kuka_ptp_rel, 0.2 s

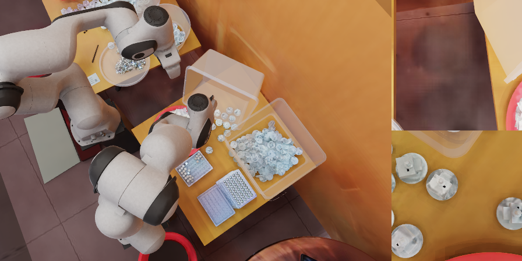R joints 17 4 11 -152 -19 156 140, 373 -27 121, 7 -10 -99, -76 -65 1, 11. L joints 1 -38 -1 -158 1 120 45, 333 232 310, 0 3 -100, -1 -100 -3, 78. Camera 201 -285 1377, 10 20 -97, 89 -45 0

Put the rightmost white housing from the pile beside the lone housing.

R: PTP_REL {A1 -1.50, A2 0.77, A3 -1.98, A4 -2.77, A5 -3.12, A6 3.85, A7 -1.83}
R: GRIP(34.0)
